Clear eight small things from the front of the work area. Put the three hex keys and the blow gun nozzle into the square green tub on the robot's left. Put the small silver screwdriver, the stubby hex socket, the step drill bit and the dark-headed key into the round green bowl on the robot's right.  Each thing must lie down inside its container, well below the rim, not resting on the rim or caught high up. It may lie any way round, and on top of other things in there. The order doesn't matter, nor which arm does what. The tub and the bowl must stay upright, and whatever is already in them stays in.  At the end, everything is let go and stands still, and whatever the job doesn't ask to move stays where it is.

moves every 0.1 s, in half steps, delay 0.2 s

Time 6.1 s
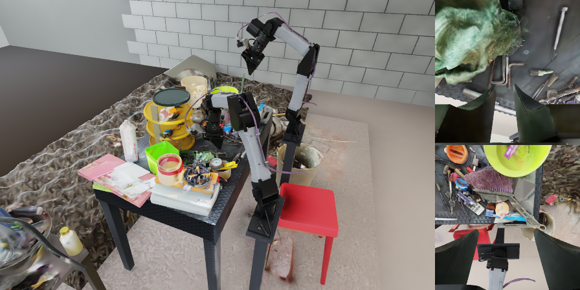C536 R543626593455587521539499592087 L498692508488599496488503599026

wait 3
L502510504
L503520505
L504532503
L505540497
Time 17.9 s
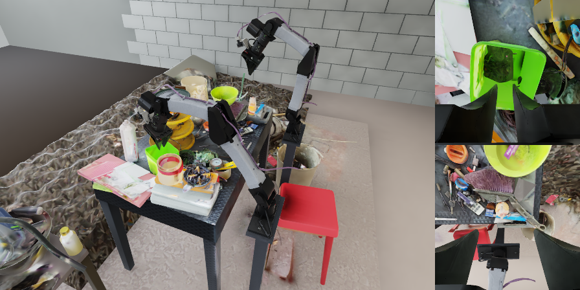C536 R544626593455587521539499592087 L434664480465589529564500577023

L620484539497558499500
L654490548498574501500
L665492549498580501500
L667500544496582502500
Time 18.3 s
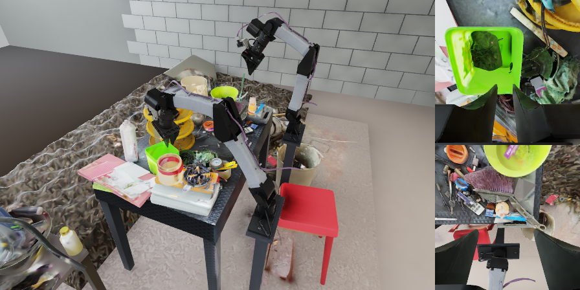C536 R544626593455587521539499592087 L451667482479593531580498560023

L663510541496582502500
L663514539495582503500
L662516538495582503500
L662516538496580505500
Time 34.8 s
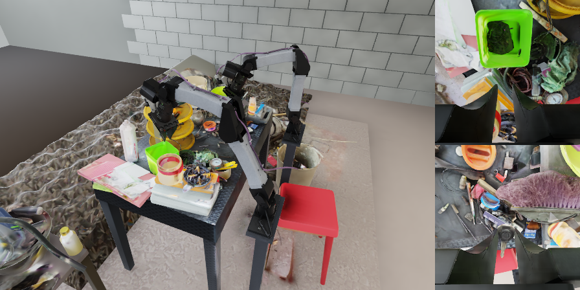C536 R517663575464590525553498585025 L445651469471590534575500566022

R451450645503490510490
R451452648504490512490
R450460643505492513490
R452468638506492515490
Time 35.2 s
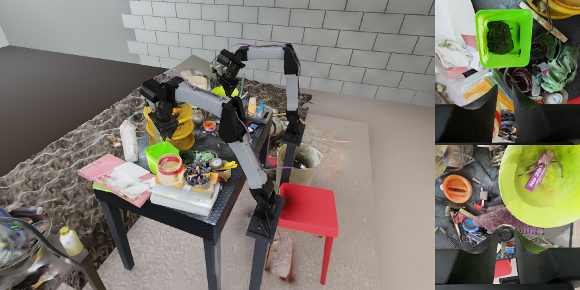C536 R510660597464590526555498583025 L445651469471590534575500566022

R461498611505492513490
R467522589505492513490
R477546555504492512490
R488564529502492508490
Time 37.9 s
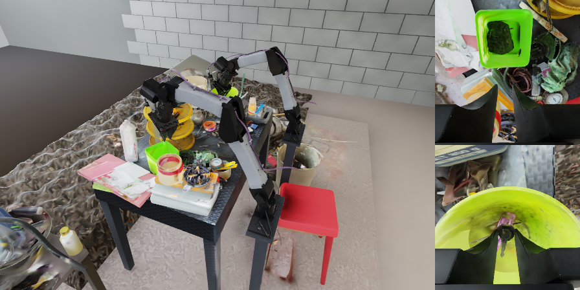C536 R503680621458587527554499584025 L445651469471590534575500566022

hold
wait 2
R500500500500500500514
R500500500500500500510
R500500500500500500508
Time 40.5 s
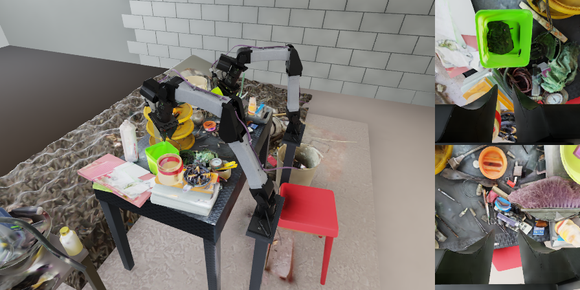C536 R511660557471593524564501577035 L445651469471590534575500566022

R440596376492610493500
R445610389488602495500
R452624399487594496500
R473628431485572492500
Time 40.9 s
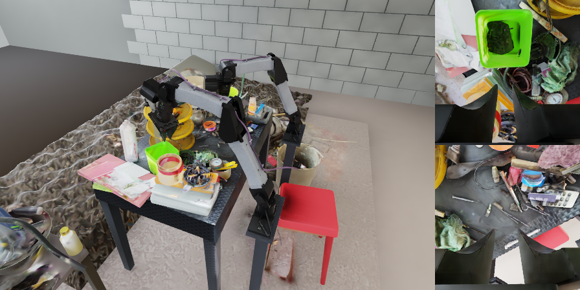C536 R502672535489596526592500539035 L445651469471590534575500566022

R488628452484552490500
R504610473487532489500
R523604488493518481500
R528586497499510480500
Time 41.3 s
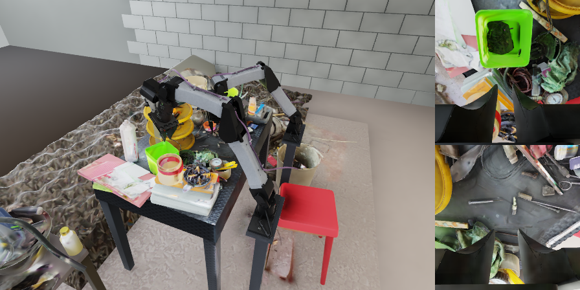C536 R495685525492598518599506511035 L445651469471590534575500566022

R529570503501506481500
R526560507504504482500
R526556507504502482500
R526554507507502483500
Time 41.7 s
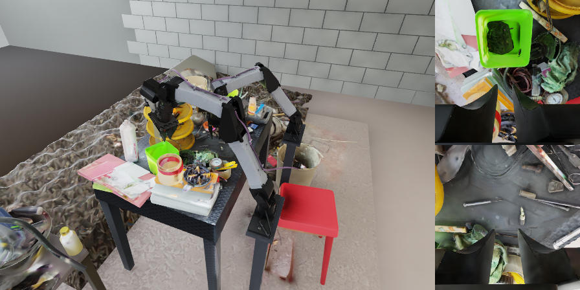C536 R495689524493599515600505508035 L445651469471590534575500566022

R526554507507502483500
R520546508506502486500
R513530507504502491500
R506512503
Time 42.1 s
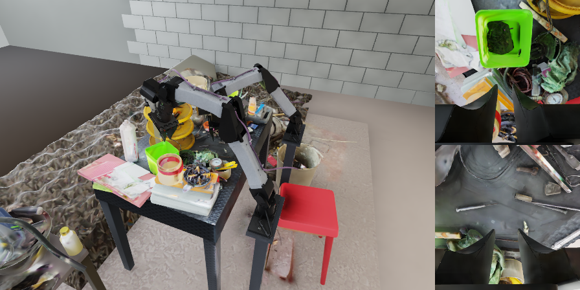C536 R498694524499599516600500507035 L445651469471590534575500566022

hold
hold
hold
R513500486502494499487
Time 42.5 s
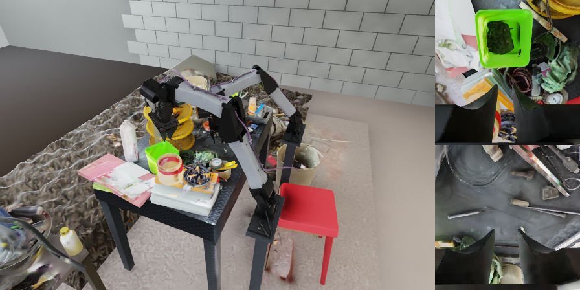C536 R498695524501599517600498507035 L445651469471590534575500566022

R525500471502488499487
R538498451500482500493
R541488436497476504500
R531474443497478508500
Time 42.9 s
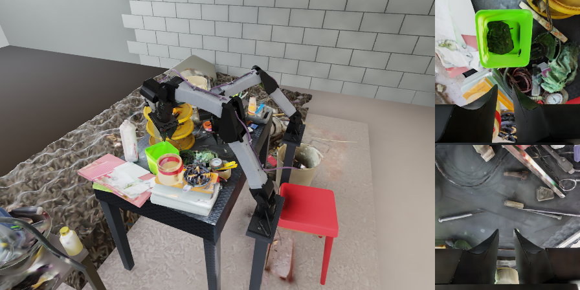C536 R503699522504598519599494510023 L445651469471590534575500566022

R521462453497482511500
R505456470495488512500
R496460484495492512500
R493464490496494509500
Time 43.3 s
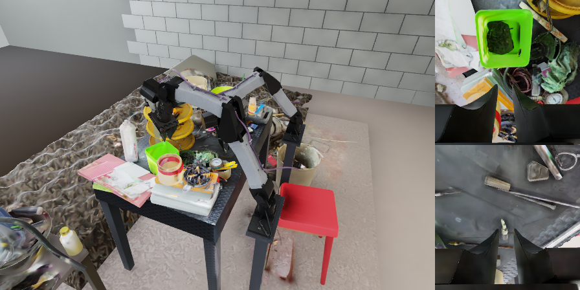C536 R508700515504598519598493518023 L445651469471590534575500566022

R493466490496494509500
R493466490496494509500
R493466490496494509500
R493468490496496509500
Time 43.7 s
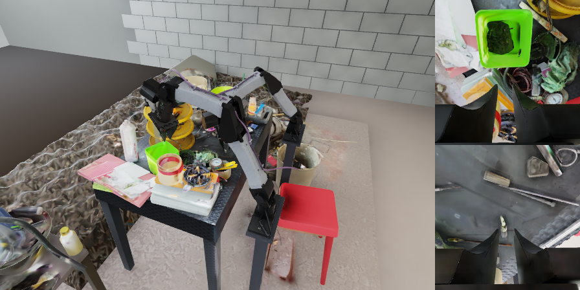C536 R508699515503598519598493518023 L445651469471590534575500566022

R495478491497496506500
R497490495
R498500496
hold
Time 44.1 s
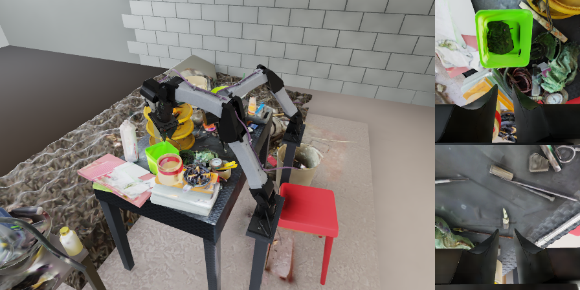C536 R508695514499598518598497520023 L445651469471590534575500566022

hold
R501506493
R502510487500504500500
R503518489
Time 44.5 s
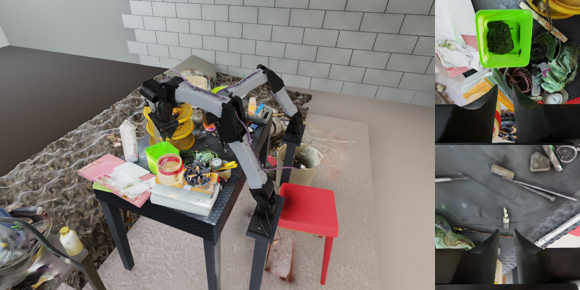C536 R507695514499598517598498521023 L445651469471590534575500566022

R503524494
R504534500501506497500
R509544504502506495500
R510544506503504494500
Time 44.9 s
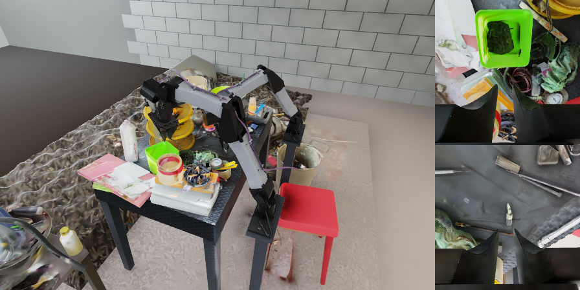C536 R506696512496599516598500522023 L445651469471590534575500566022

R512544505503504494500
R512538505503504492500
R513534507504504491500
R512530505503504492500
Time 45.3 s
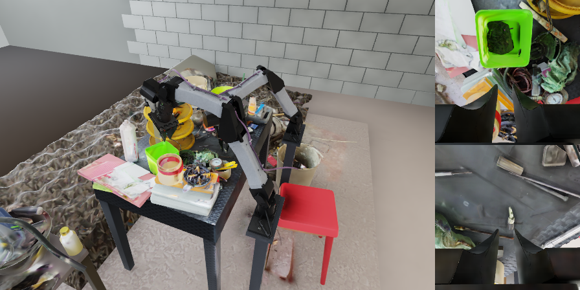C536 R506699512495599516598502521023 L445651469471590534575500566022

R512530505503504492500
R512530505503504492500
R512530505503504492500
R510528506503504492500
R506522503503504494500
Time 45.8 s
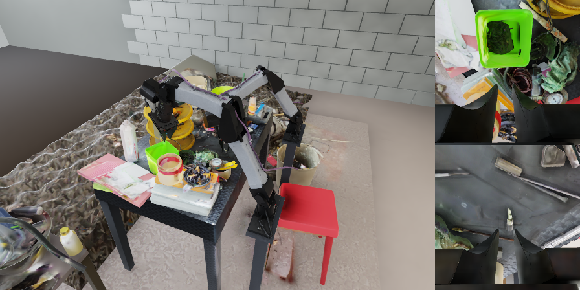C536 R507700512496599516598501521023 L445651469471590534575500566022

R504512503
hold
hold
hold
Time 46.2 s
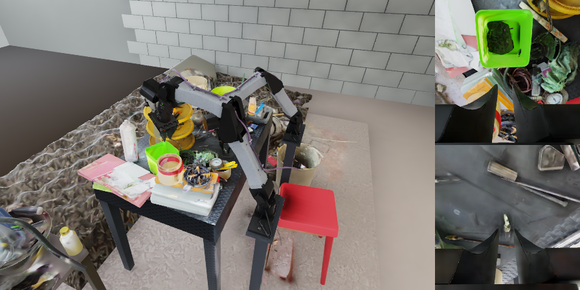C536 R508702512498598517598498520023 L445651469471590534575500566022

R501500502500502500477
R501500502500502500477
R501500502500500500491
R501500502500500500491
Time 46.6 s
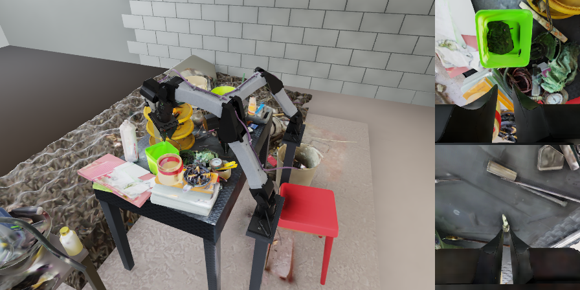C536 R508702512499598517598498519009 L445651469471590534575500566022

R501500502500500500491
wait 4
R503482496
R503462492502500499491
R498420492508500503491
R485378485514498510491
R473362500516490519491
R475366522517484520491
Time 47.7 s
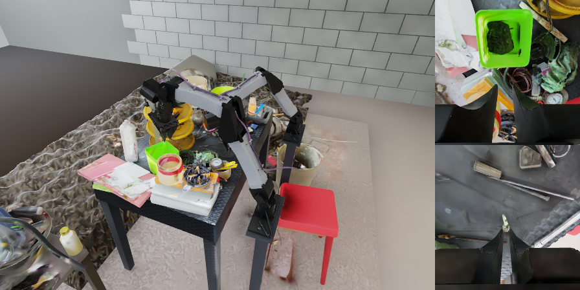C536 R511694513504597522598491519009 L445651469471590534575500566022

R486382573516468519491
R493386607515452519491
R505390639512438519491
R511402659515430515491
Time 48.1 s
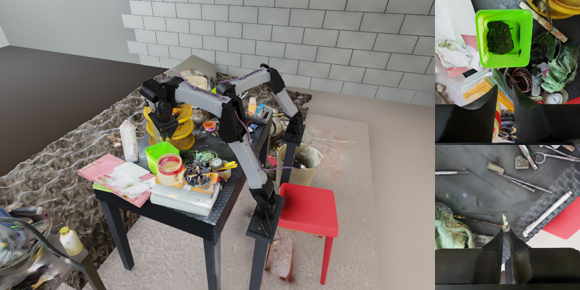C536 R511680519497595530595494530009 L445651469471590534575500566022

R521416662516422510491
R527428660519418506491
R529432659518420504491
R528434654515422503491
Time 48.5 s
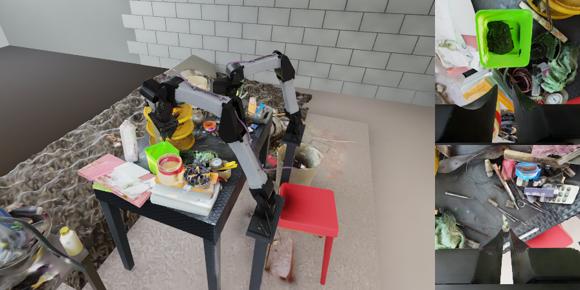C536 R511669544479593529583501555009 L445651469471590534575500566022

R522440651513430502491
R518446646510436502491
R510454646505446502491
R501456644504454503491
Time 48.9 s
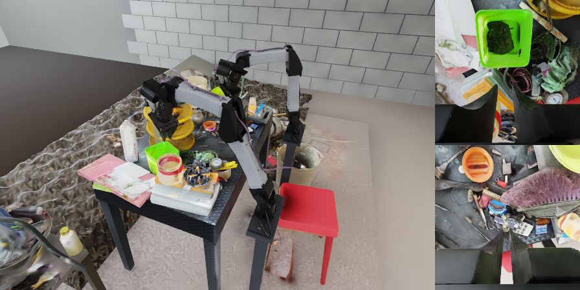C536 R515662572470592527566499575009 L445651469471590534575500566022

R483452644502464508491
R470458646501474506491
R473478638501480502491
R471488630499486503491
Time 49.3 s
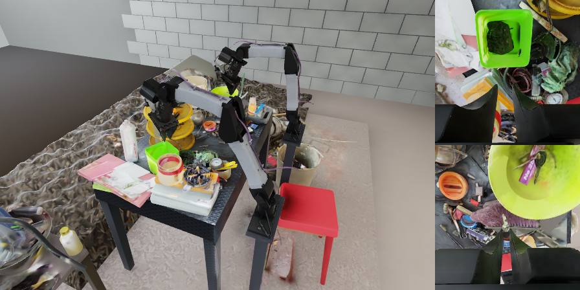C536 R515658598468592524558499581009 L445651469471590534575500566022

R475516603498488501491
R477538582498488501491
R483560549497488499491
R483568529497490499491
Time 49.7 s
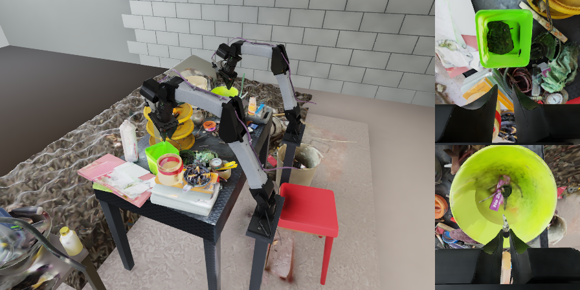C536 R513664618472594521557498582009 L445651469471590534575500566022

R492560511497492499491
R499556503494492497491
R499540503495494498491
R497526504496494500491
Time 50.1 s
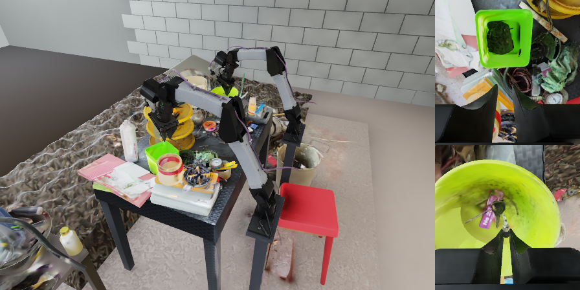C536 R512676621474594520556498583009 L445651469471590534575500566022

R496510505
R496502505
R496498505
R497496506
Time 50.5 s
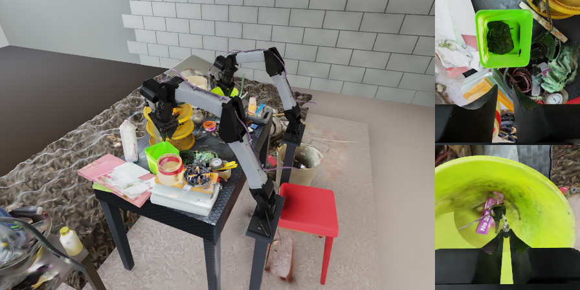C536 R512679620475595518555499583009 L445651469471590534575500566022

R497496506
R496496505
R496496505
R495496503
R495496503
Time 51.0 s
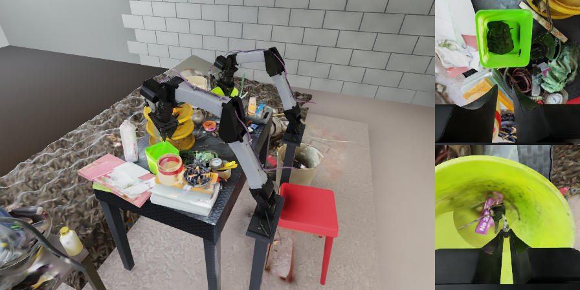C536 R512679621474595517554499584009 L445651469471590534575499566022

R496496505
R496494505
R496494505
R495492503
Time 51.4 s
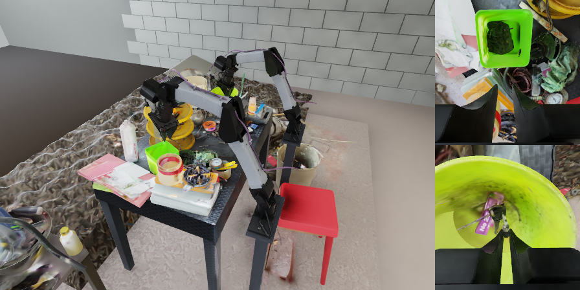C536 R512680621474595516553500585009 L445651469471590534575499566022

R496494502
R496496502
R498496501
hold
hold
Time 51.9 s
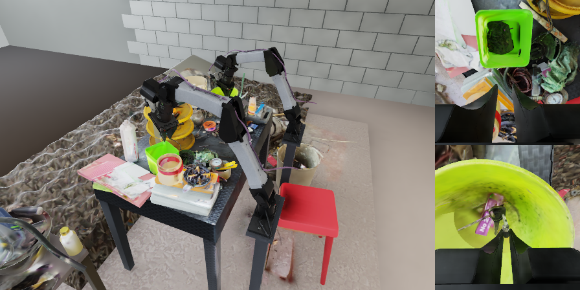C536 R511679621473595517553500585009 L445651469471590534575499566022

hold
hold
R502500499502502499514
R502500499502502499514
R502502499500500500512
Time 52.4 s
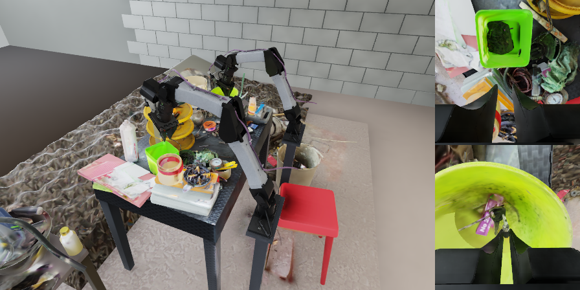C536 R511679621473595517553500585010 L445651469471590534575499566022

hold
hold
hold
hold
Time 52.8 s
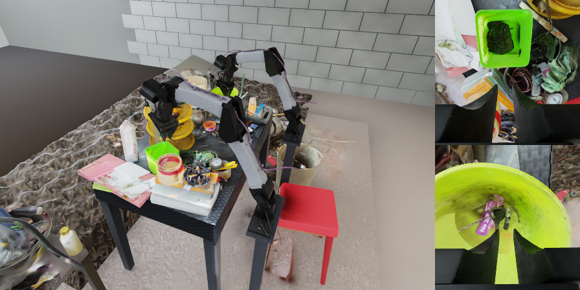C536 R511679621473595517553500585022 L445651469471590534575499566022

R503474496501500502500
R504448498503500505500
R503406489507500510500
R496366484512500519500
R500360453514498522500
R501372420514498522500
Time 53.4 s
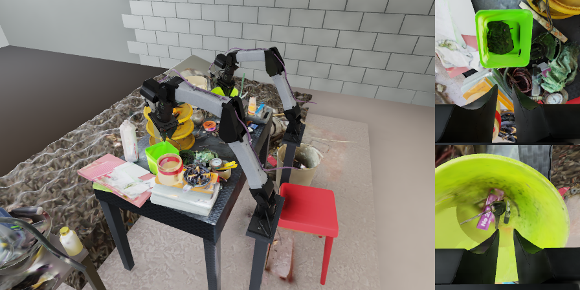C536 R513673620474595517553500585022 L445651469471590534575499566022

R508414372510494515500
R522464342505494504500
R521498333501496502500
R517508338501498502500
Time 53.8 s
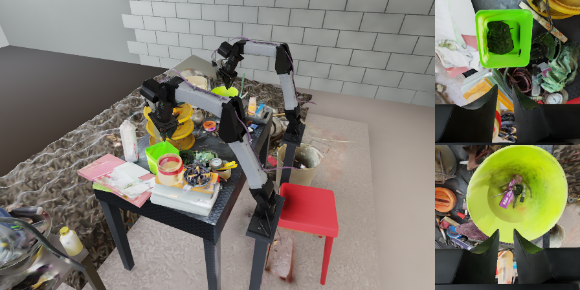C536 R513657599463591520547500588022 L445651469471590534575499566022

R505514342505496504500
R496520344505496506500
R483534351505494506500
R472546359504494507500
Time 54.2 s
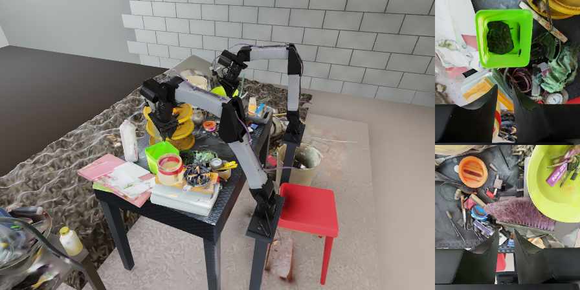C536 R512661573460590517539500592022 L445651469471590534575499566022

R461558369504492507500
R455574375504488503500
R459604391504488495500
R464618401505490493500
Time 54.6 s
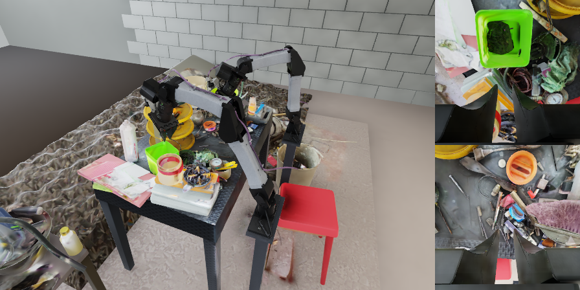C536 R502670545451587512527502596022 L445651469471590534575499566022

R480616436506494490500
R492610459503498489500
R503586485503502489500
R507568496504502491500
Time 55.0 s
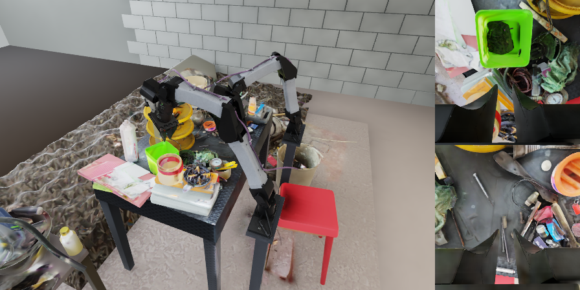C536 R497687533454588510522501598022 L445651469471590534575499566022

R510542497503502494500
R511526499
R511516499
R508514498
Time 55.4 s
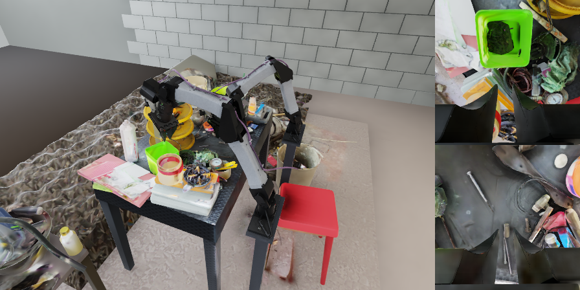C536 R497692533455589510522500597022 L445651469471590534575499566022

R508514498
R508514498
R509514500
R507510501
R503504501
hold
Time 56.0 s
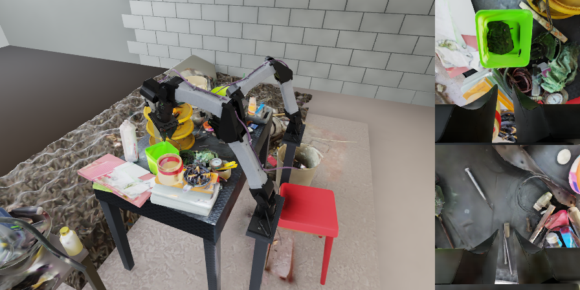C536 R498694533457589511523499597022 L445651469471590534575499566022

hold
hold
R503512501
R503522501500504500500
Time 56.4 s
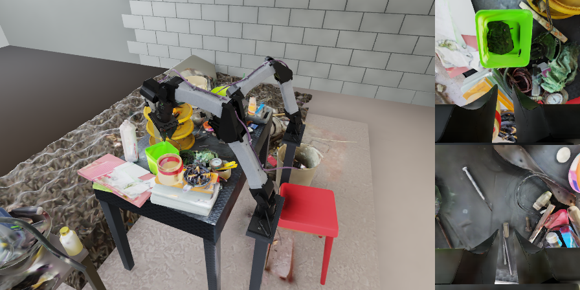C536 R498694533456589512523499597022 L445651469471590534575499566022

R505532502
R504534500
R503528501
R503522501
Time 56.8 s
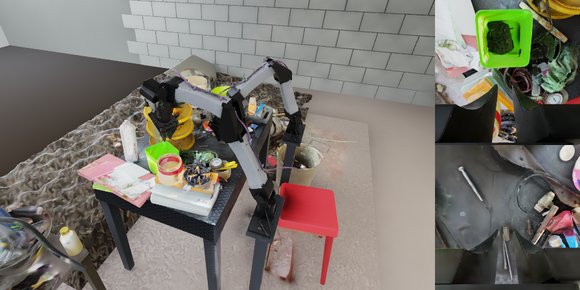C536 R498698533456589512524499597022 L445651469471590534575499566022

R503512501
R502506499
R500500500
hold
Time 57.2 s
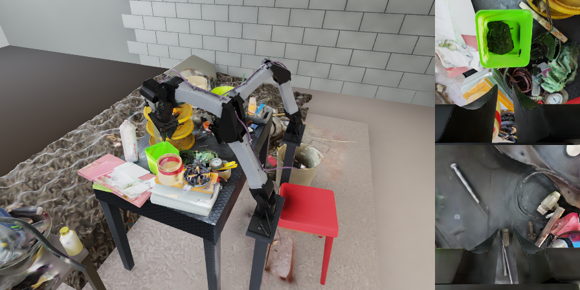C536 R499701533457589513525498597022 L445651469471590534575499566022

hold
R498502501500500500477
R500506500500500500477
R500506500500500500491
R500506500500500500492
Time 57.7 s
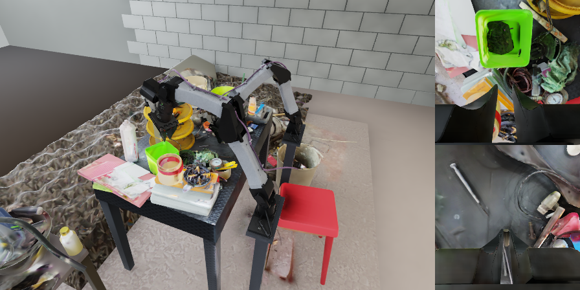C536 R498701533457589513525498597009 L445651469471590534575499566022

R501506502500500500492
R503506501
R503506501
R503506501
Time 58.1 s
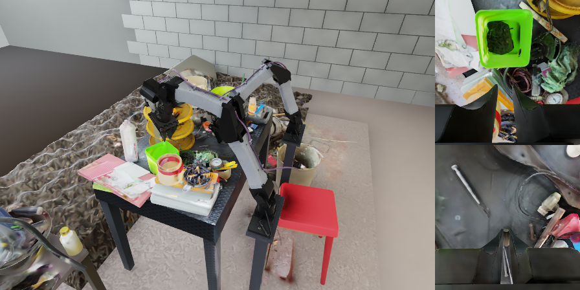C536 R498701533456589512525499597009 L445651469471590534575499566022

R503506501
R503506501
R504506500
R503484505
R503464510
R500418509500500504492
R495372507501500511492
R488334524499504521492
